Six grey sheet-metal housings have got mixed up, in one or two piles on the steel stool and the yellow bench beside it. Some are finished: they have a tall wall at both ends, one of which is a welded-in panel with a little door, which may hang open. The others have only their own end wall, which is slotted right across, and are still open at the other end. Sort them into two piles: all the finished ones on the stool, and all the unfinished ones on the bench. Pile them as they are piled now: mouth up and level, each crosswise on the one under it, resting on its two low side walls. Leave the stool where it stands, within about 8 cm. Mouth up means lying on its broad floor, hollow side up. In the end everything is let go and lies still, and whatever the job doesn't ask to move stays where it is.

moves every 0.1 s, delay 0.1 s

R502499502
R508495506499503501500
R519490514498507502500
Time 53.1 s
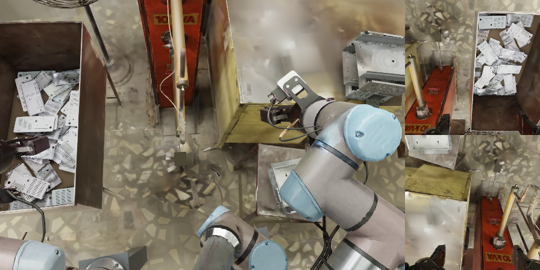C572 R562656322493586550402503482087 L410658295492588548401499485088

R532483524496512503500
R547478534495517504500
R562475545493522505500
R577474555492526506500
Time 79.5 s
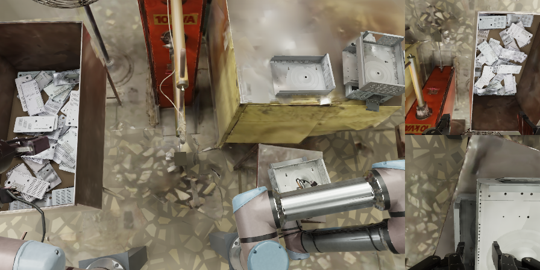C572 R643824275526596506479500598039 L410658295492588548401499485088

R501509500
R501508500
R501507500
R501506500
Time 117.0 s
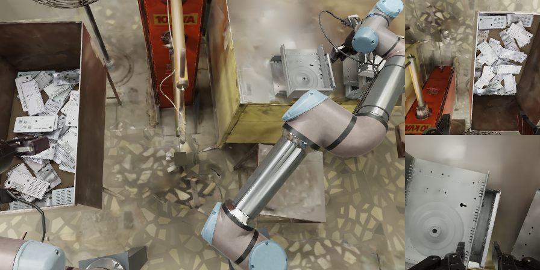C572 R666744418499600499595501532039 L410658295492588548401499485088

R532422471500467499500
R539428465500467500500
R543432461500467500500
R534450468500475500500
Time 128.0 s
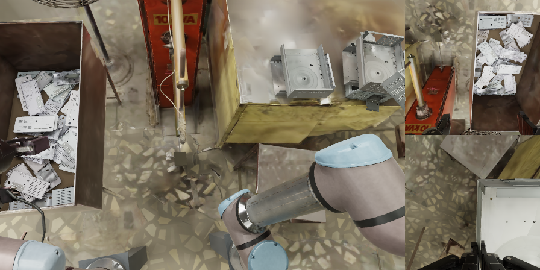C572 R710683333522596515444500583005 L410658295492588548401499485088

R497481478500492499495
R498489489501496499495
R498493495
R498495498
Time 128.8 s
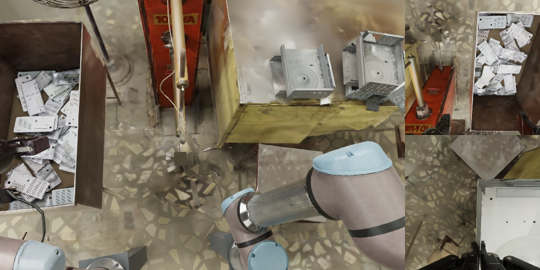C572 R709678327522596517438500579005 L410658295492588548401499485088

hold
hold
hold
R502505501
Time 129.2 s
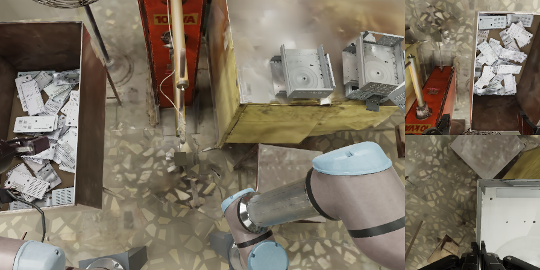C572 R709678327522596518439500579005 L410658295492588548401499485088

R507517500499498501495
R514536500499496501495
R521560499498493501495
R528585497498490501495
R532609494498488501495
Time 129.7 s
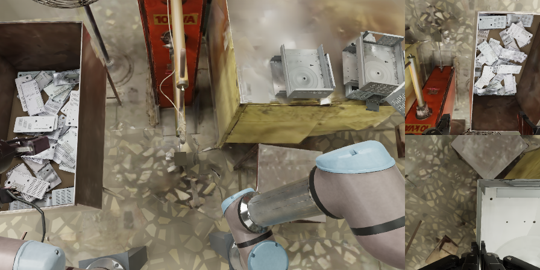C572 R713687327521596517436500576005 L410658295492588548401499485088

R532632490498485502495
R524608490499488502495
R519621486499486502495
R512634481499484502495
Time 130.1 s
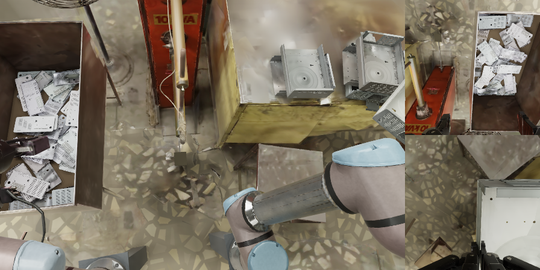C572 R720714326518597518428501569005 L410658295492588548401499485088

R508609484499487501495
R500627478499485501495
R490640473499483501495
R489614477499486501495
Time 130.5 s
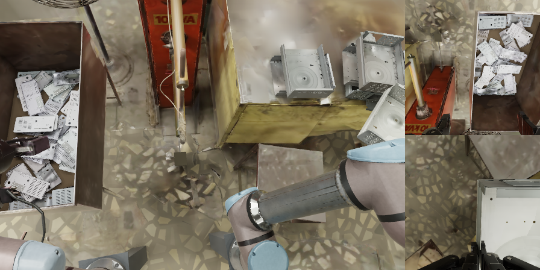C572 R721744322515597520420501559005 L410658295492588548401499485088

R479627471500484501495
R466634467500483501495
R470608472500486501495
R457616467500484501495
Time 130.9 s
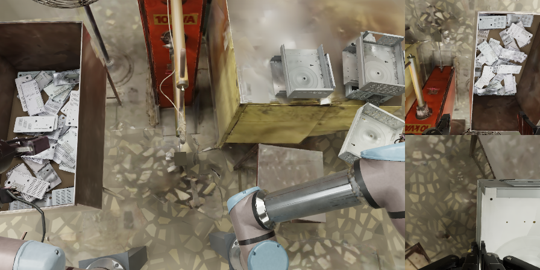C572 R715778314512597521412500547005 L410658295492588548401499485088

R445617464501483501495
R453593471501486501495
R442596468501485500495
R433593467501484500495
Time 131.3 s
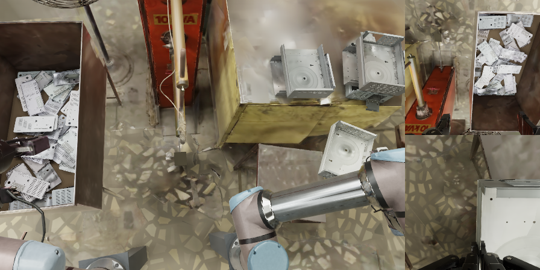C572 R705799308509597523407500537005 L410658295492588548401499485088

R423592465501482500495
R416587465502482500495
R415576468502483500495
R419563472502484500495
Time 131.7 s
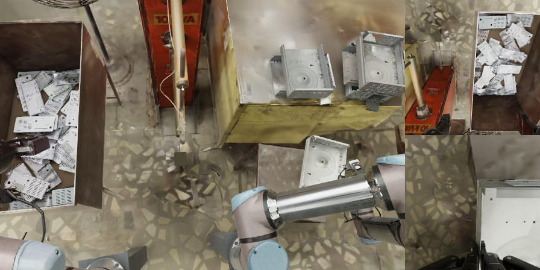C572 R688821300506597525403500523005 L410658295492588548401499485088

R428549476502487500495
R440536481502489500495
R456525487501492500495
R471515491501495500495
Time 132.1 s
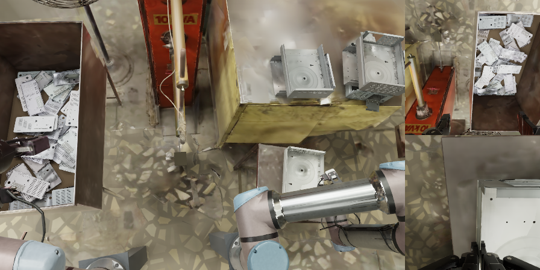C572 R671832294503596527401500512005 L410658295492588548401499485088

R483509495
R490505497
R494503498
R496502499
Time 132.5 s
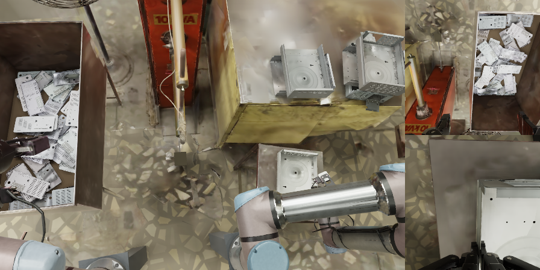C572 R668834293503596528400500510005 L410658295492588548401499485088

R497502499
R498501499
hold
hold
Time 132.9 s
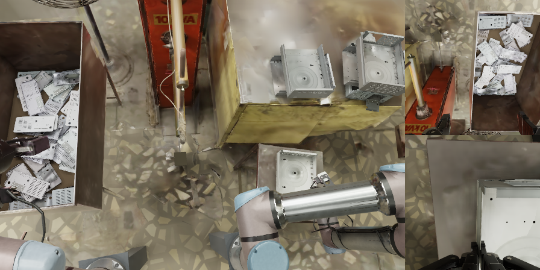C572 R667834293503596528400500510005 L410658295492588548401499485088

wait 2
R500503500
R500506500
R501508500
R501509500
R502507500
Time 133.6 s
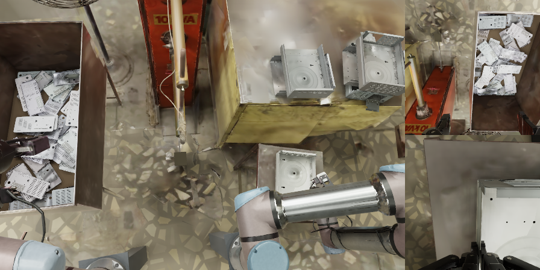C572 R667836293502596528400499510005 L410658295492588548401499485088

R502507500
R502507500
R502507500
R501506500
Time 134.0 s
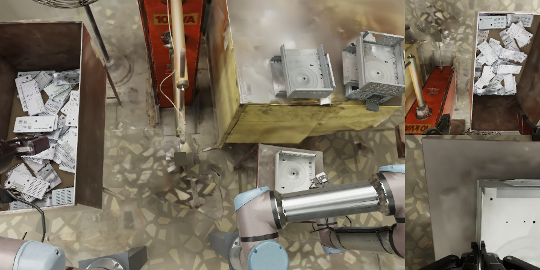C572 R667838293502596528400499510005 L410658295492588548401499485088

R501506500
R501505500
R502505500
R502505500
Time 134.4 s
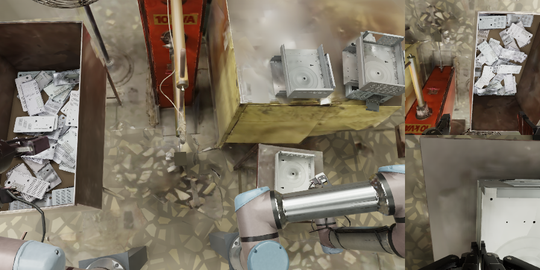C572 R667839293502596528400499510005 L410658295492588548401499485088

R502504500
R502504500
R501504500
R501504500
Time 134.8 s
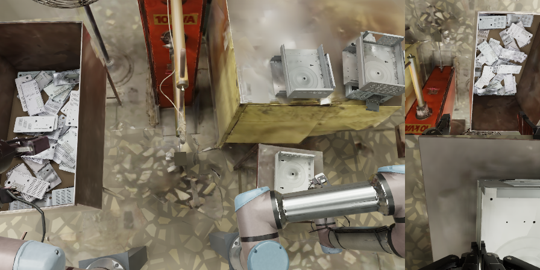C572 R667840293502596528400499510005 L410658295492588548401499485088

R501504501
R501504501
R501504501
R501504500
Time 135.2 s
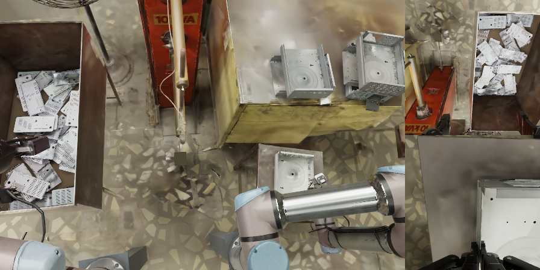C572 R667841293502596528400500510005 L410658295492588548401499485088

R501504500
R501503500
hold
hold
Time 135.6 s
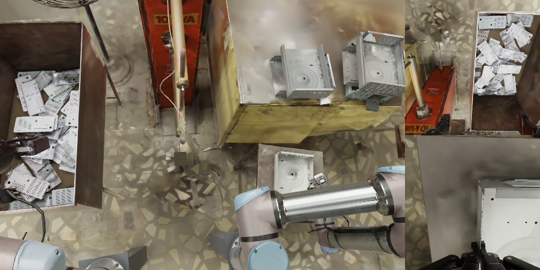C572 R667842293502596528400500510005 L410658295492588548401499485088

hold
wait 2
R501499500500500500535
R501499500500500500535
R501499500500500500535
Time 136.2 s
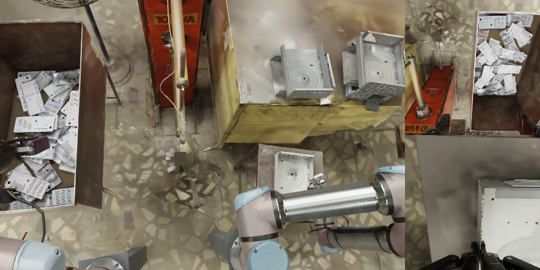C572 R667842293502596528400500510005 L410658295492588548401499485088

R500498500500500500535
R500484500500500500529
R500469500500500500514
R500447502
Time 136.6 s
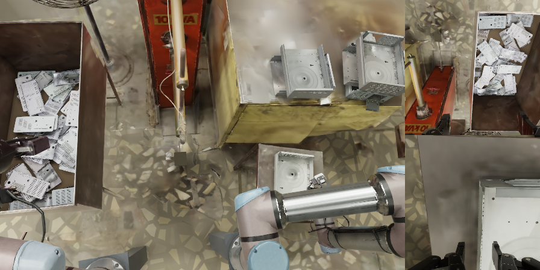C572 R667840293503596528400500510039 L410658295492588548401499485088

R500429503
R500416507
R500409511
R500429509
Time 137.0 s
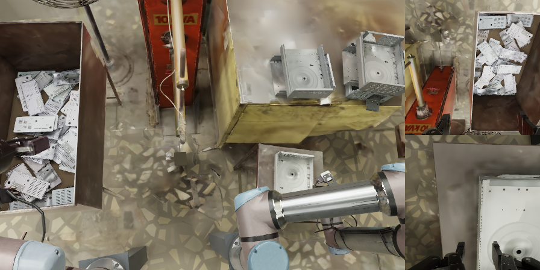C572 R668823294503596528400500510039 L410658295492588548401499485088

R501428514
R502426518
R504420525
R505414530
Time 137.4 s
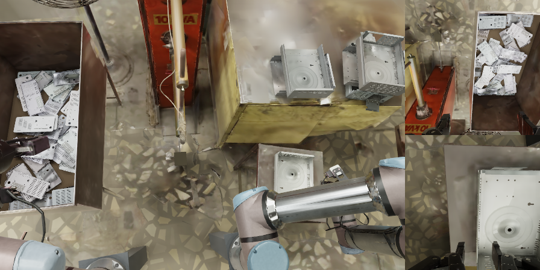C572 R669805297503596528400500510039 L410658295492588548401499485088

R503433525
R505432530
R506431534
R509427542
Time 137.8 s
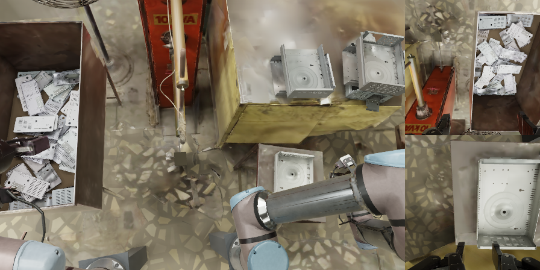C572 R670788304502596528400500510039 L410658295492588548401499485088

R510423549
R508440540
R509440544
R510440548500501500500
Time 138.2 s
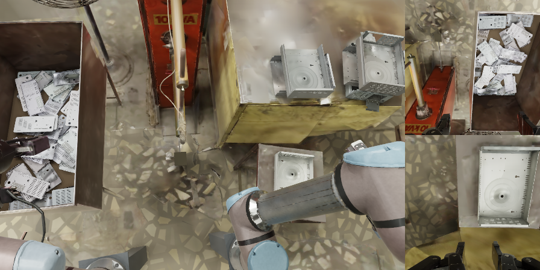C572 R673771315502596528400500510039 L410658295492588548401499485088

R512436555
R513433562
R510448549
R511449553
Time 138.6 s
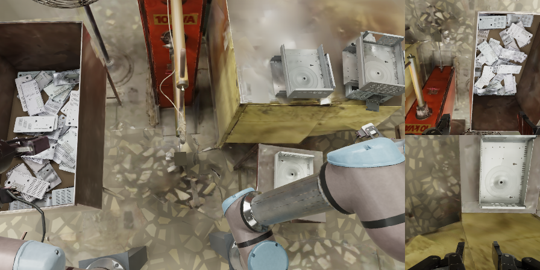C572 R676756328503596528401500511039 L410658295492588548401499485088

R512449557
R514446565
R516443571
R512458556
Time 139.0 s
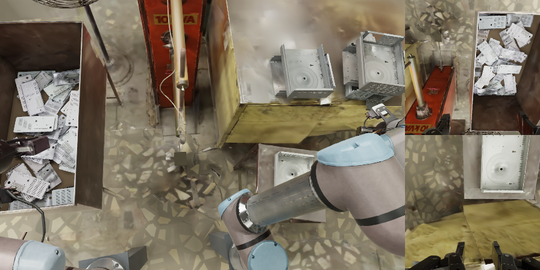C572 R679744341503596528401500511039 L410658295492588548401499485088

R507471539
R503484523
R501493512
R500498506
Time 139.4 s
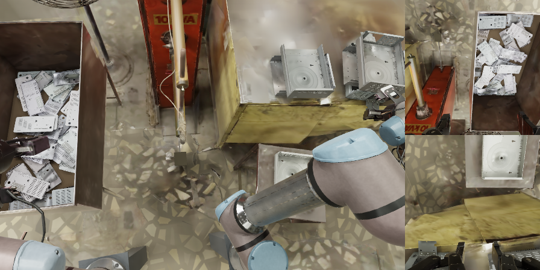C572 R681736350503596528401500511039 L410658295492588548401499485088

R500500503
hold
hold
hold
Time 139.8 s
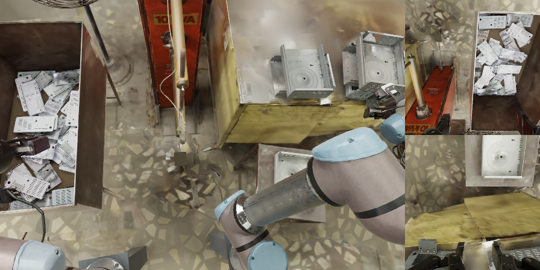C572 R681736351503596528401500511039 L410658295492588548401499485088

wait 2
R502500502
R507499509
R515498521
R523496536
R531495550
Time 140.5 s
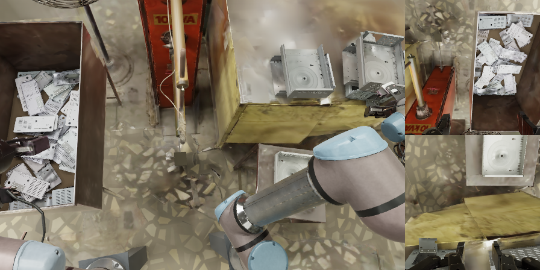C572 R683736354503596528401500511039 L410658295492588548401499485088

R537495564501501499500
R540495577
R541497587502501499500
R539500594
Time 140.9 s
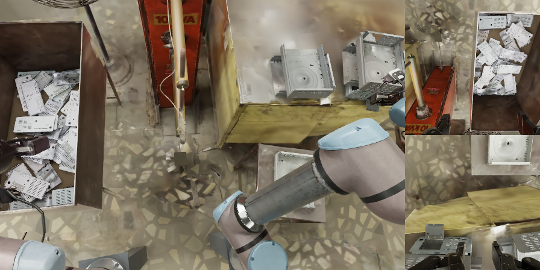C572 R692735370503596528401500511039 L410658295492588548401499485088

R534503599502500500500
R527507600502500500500
R520510599503500500500
R512513595
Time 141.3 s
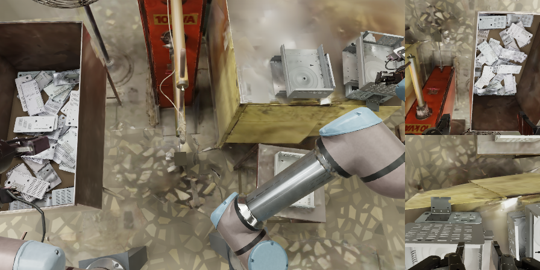C572 R701736394504595530401500511039 L410658295492588548401499485088

R504515589
R497516581502500500500
R493516571
R490515559
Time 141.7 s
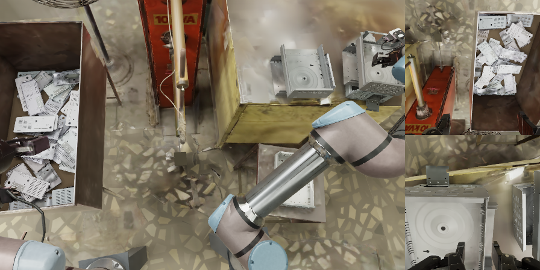C572 R702739415504595532401500512039 L410658295492588548401499485088

R489513547502500500500
R491510533
R493506521
R496504512
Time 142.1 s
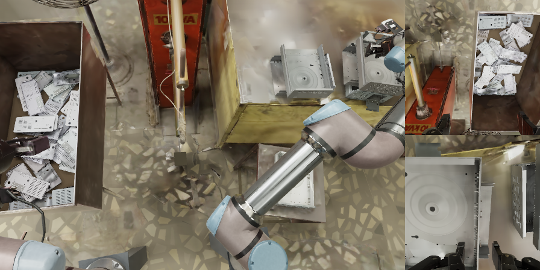C572 R700743426504594533401500512039 L410658295492588548401499485088

R497502507
R498501504
R499500502
hold
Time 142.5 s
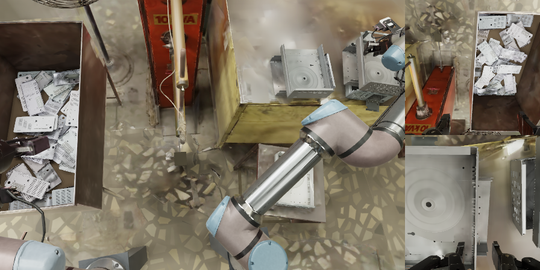C572 R699743427504594533401500512039 L410658295492588548401499485088

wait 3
R501505499
R503510498
R504515498
R504515498
R504516498
